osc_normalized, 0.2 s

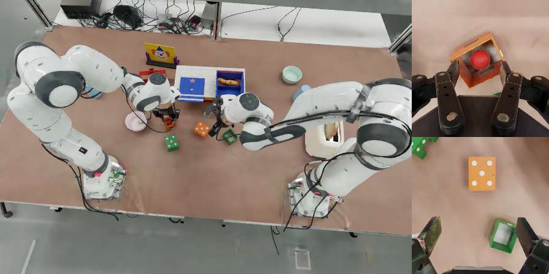R 214 -29 178, 17 30 -94, 87 -49 0, 85. L 290 229 63, -1 0 -100, 2 -100 0, 52. Camera -292 -4 1190, 40 2 -92, 8 -100 2

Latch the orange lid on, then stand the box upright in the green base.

[0.000, 0.000, 0.000, 0.000, 0.000, 0.000, -1.00, 0.003, 0.002, 0.020, 0.000, 0.000, 0.000, -0.23]
